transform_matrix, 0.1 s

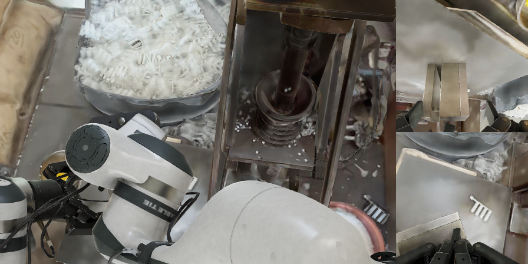R 500 91 204, 31 -11 -94, 17 -97 17, 1. L 465 179 177, 43 -62 -66, 84 54 5, 89. Camera 67 -63 1213, 48 6 -88, 12 -99 0
right matrix: 0.934 0.169 0.315 0.500 0.213 -0.971 -0.111 0.091 0.287 0.171 -0.943 0.204; gripper: 0.001
left matrix: -0.325 0.840 0.435 0.465 0.574 0.541 -0.615 0.179 -0.752 0.049 -0.657 0.177; gripper: 0.089

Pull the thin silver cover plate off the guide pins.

right matrix: 0.930 0.167 0.327 0.505 0.206 -0.974 -0.088 0.099 0.304 0.150 -0.941 0.195; gripper: 0.000
left matrix: -0.332 0.856 0.395 0.436 0.551 0.516 -0.655 0.180 -0.765 0.000 -0.644 0.177
